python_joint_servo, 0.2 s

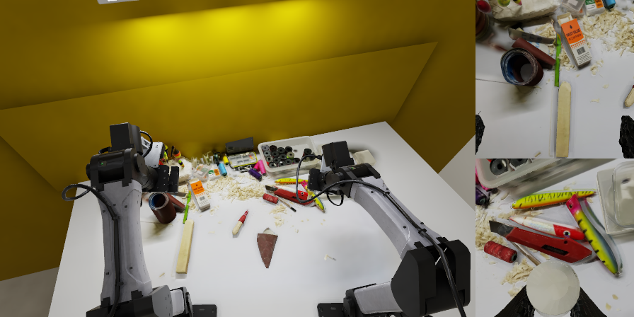R joints 11 81 68 -44 -2 21, 357 -177 168, 52 13 -84, -11 -97 -22, 26. L joints 12 76 99 -83 6 11, 275 295 306, 49 0 -87, -1 -100 0, 94. Camera -126 62 855, 66 2 -75, -1 -100 -3
right.servo_j([0.186, 1.418, 1.183, -0.761, -0.034, 0.361])
right.gripper.move(0.026)
left.servo_j([0.218, 1.328, 1.725, -1.455, 0.113, 0.196])
left.gripper.move(0.094)

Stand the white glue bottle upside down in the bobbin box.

right.servo_j([0.231, 1.439, 1.149, -0.458, 0.016, 0.207])
right.gripper.move(0.021)
